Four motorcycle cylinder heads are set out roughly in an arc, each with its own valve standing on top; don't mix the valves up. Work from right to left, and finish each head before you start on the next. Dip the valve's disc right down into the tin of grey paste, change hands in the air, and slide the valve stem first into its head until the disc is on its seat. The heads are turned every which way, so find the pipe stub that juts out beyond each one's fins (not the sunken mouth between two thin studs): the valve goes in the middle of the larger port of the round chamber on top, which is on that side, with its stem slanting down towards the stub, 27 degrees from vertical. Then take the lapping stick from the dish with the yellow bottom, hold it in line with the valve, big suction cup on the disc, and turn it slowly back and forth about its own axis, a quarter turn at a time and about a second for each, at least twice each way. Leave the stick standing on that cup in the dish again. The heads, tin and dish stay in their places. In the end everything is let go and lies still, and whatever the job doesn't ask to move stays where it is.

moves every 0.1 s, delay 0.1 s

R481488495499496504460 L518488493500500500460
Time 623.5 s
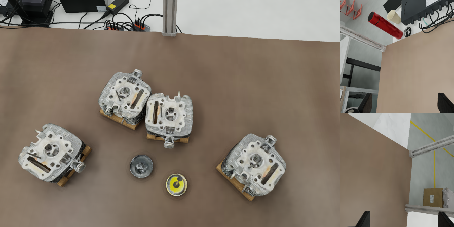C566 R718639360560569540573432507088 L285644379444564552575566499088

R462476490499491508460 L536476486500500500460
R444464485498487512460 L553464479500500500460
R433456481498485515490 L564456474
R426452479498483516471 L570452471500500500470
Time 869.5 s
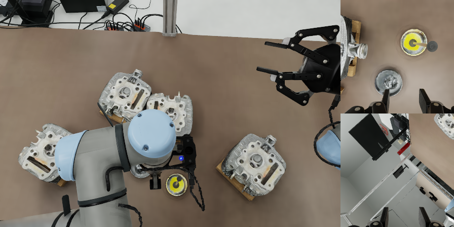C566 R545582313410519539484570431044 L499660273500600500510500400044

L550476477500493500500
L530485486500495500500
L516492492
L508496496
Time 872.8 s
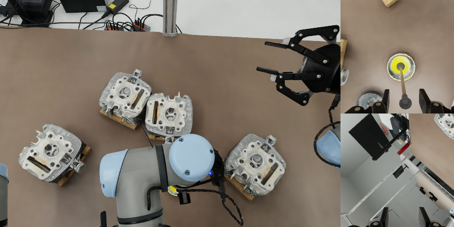C566 R545582313410519539484570431044 L511670267500600500516500401044

L499501500500500500460
L499501500500500500460
hold
L499501500500500500470
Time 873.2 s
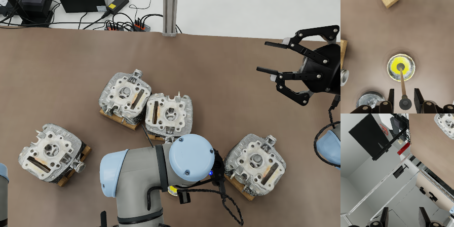C566 R545582313410519539484570431044 L511670267500600500516500401016

L499501500500500500485
L499496500500500500486
L499491500500500501486
L499478500500500501486
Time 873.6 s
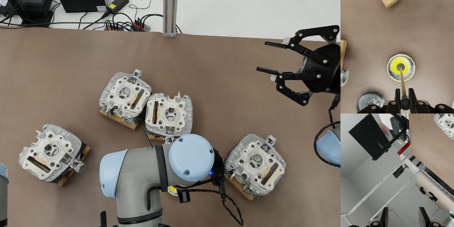C566 R545582313410519539484570431044 L511670267500600500516500401015

L499467500
L485451504496496495490
L470441508493492489490
L455434512489489484490
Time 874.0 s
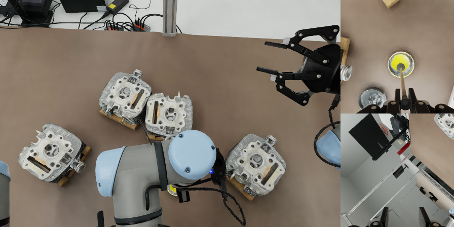C566 R545582313410519539484570431044 L510661267502600498518498402015

L443432515487486482490
L454447512489489485490
L452445512488489484490
L450444513488488484490
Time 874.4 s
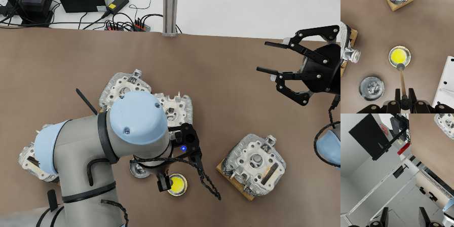C566 R545582313410519539484570431044 L498647271516598489527485405015

L444438514487487482490
L439433516486485480490
L452447512489489485490
L467462508492492489490
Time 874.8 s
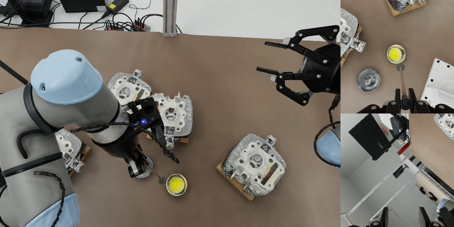C566 R545582313410519539484570431044 L484633275532593481534471411015

L481477503495496494490
L491488501498498497490
L496494500
L498497500
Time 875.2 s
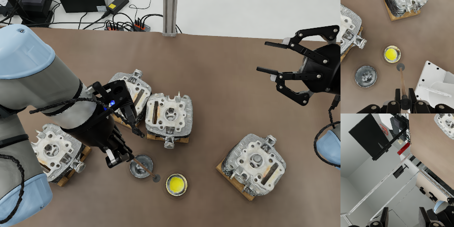C566 R545582313410519539484570431044 L480628276537591479535465413015

hold
hold
hold
hold
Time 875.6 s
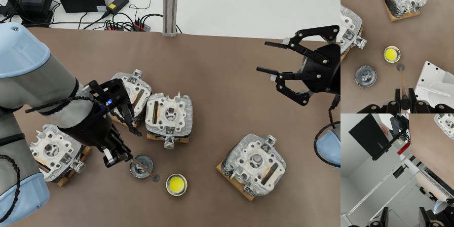C566 R545582313410519539484570431044 L479627276537590479535465413015

hold
L491505506
L466516521500501502490
L427530542499502504490
L381541562499502505490
L393535554499502504490
L361536558498501503490
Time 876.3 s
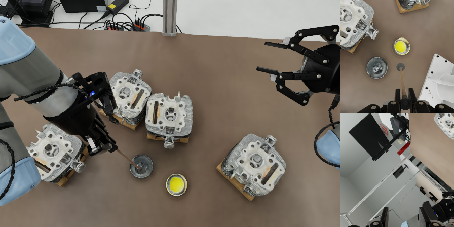C566 R545582313410519539484570431044 L461634286534592478535466413015

L393525541
L364524542498499499490
L396516529
L370515527499498497490
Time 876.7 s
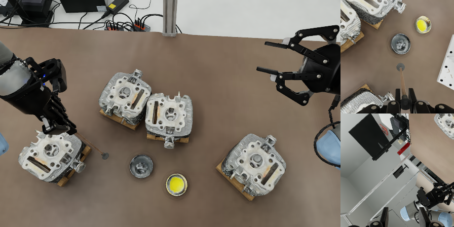C566 R545582313410519539484570431044 L436640296533592477535466413015

L401510518499498497490
L385508514499498495490
L386505507500497494490
L400503503500497494490
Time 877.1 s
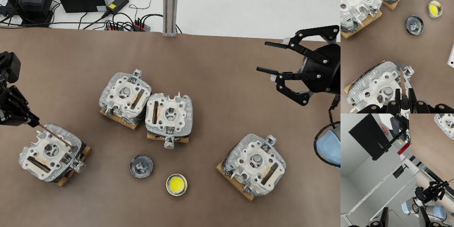C566 R545582313410519539484570431044 L406643302536590477535464414015

L427501501500497496490
L454500499500498497490
L476500499
L488500499
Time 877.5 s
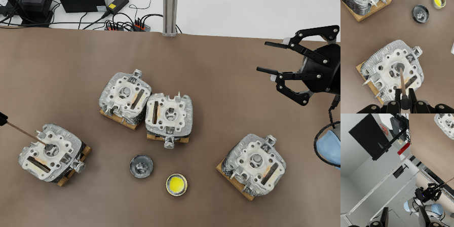C566 R545582313410519539484570431044 L389644302539589478536463414015

L494500500
L497500500
hold
hold
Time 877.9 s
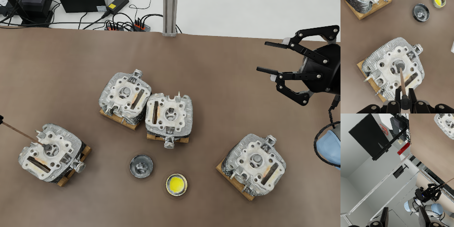C566 R545582313410519539484570431044 L387644302540589478536463415015

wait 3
L503503499
L504507498
L506510497
L506512497
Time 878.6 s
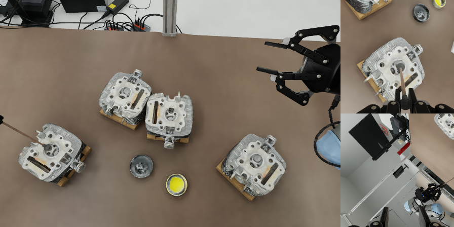C566 R545582313410519539484570431044 L388644302540589478536463415015

L505511497
L504509497
L503508498
L503507498
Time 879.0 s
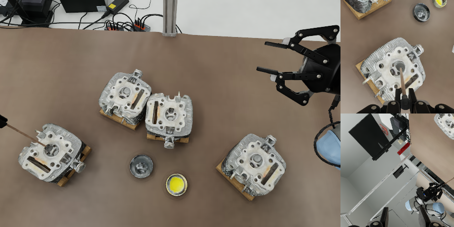C566 R545582313410519539484570431044 L389647302540589478536463415015

L503507498
L503506498
L502506498
L502506498
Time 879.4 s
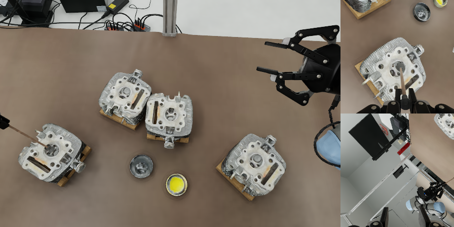C566 R545582313410519539484570431044 L390648301540589478536463415015

L502506498
L502506498
L503506498
L503506498
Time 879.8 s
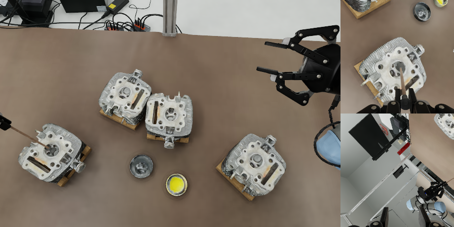C566 R545582313410519539484570431044 L390649301540589478536463415015

L503506498
L502505499
L502505499
L502505499
